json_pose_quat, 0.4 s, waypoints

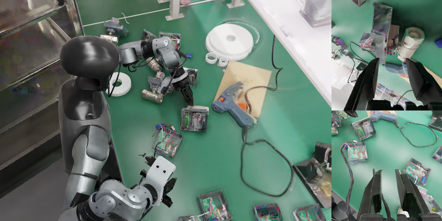R 174 -250 191, 65 48 -60, 58 -81 -2, 19. L 341 53 84, 30 -53 -79, 27 84 -47, 40. Camera 74 -572 972, 15 56 -82, 96 -27 0
{"right": {"position": [0.174, -0.250, 0.191], "rotation": [0.146, -0.852, -0.269, -0.425], "gripper": 0.019}, "left": {"position": [0.341, 0.053, 0.084], "rotation": [0.183, 0.089, 0.942, -0.267], "gripper": 0.040}}

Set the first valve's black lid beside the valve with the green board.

{"right": {"position": [0.182, -0.198, 0.158], "rotation": [0.242, -0.744, -0.470, -0.410]}, "left": {"position": [0.316, 0.183, 0.137], "rotation": [0.239, -0.025, 0.953, -0.183]}}
